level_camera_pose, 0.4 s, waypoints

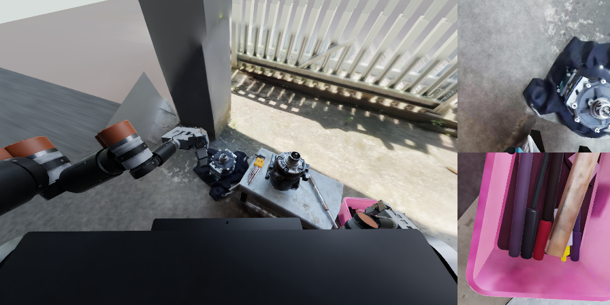R 695 800 171, -26 95 -16, -86 -15 49, 111, tips -102 -43 147, -143 -173 141, -116 -192 138, -87 -210 136. L -121 547 390, 4 95 -32, -32 31 89, 110, tips -103 46 145, -138 176 141, -109 192 140, -76 202 139. Base. Camera 947, 0 79 61, 100 0 0
R674700293474595484414485549111t500500500i500500500m500500500r500500500 L470637347504595468468531589110t500500500i500500500m500500500r500500500 B500500500

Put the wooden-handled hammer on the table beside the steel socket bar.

R674704290474595484414485549106t500499500i504506502m504506502r504506502 L470637347503595468468532589112t500501500m500499500
